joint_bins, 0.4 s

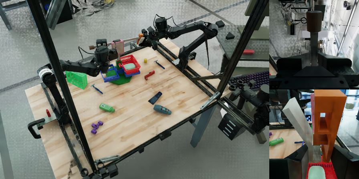R joints -46 56 28 15 -38 -9, 155 -167 238, 13 98 -16, 99 -13 1, 26. L joints 7 90 52 36 -59 89, 192 80 289, 91 -41 0, 0 0 100, 14. Camera -791 462 1036, 57 -36 -74, -53 -85 0

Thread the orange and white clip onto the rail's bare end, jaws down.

141 147 136 141 141 131 2 128 128 128 128 128 128 0
